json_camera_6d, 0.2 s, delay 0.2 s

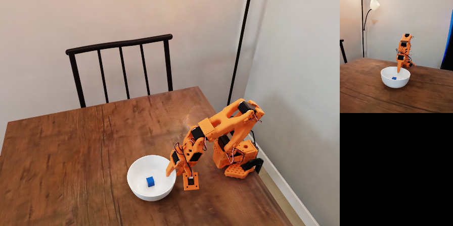R 8 172 720, -35 75 55, 89 8 45, 25. Camera 648, 0 -74 -67
{"arm": {"position": [0.008, 0.172, 0.720], "rotation": [-0.294, -0.651, 0.699, 0.888, 0.083, 0.451], "gripper": 0.025}}

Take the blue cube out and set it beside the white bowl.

{"arm": {"position": [-0.003, 0.138, 0.686], "rotation": [-0.295, -0.648, 0.702, 0.906, 0.043, 0.420], "gripper": 0.036}}
